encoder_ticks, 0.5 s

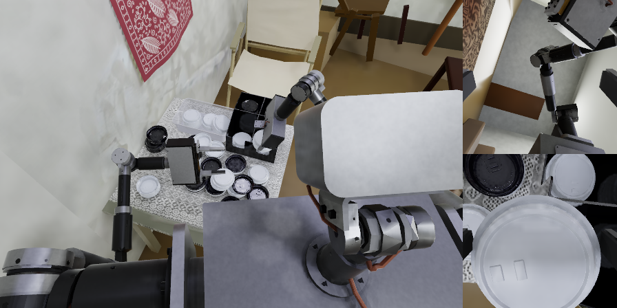R joints 149 -92 -127 -73 37 101 -35, 548 -36 163, 23 24 -94, 96 -23 18, 79. L joints -95 -96 90 -99 -86 93 -36, 427 117 212, -5 -100 2, 37 0 93, 82. Camera -70 126 965, 57 -5 -82, -8 -100 0
3738,1007,604,1217,2466,3202,1648,79,963,959,3072,917,1066,3111,1635,82

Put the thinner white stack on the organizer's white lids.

3758,984,592,1279,2398,3199,1605,74,965,974,3088,917,1054,3094,1636,82
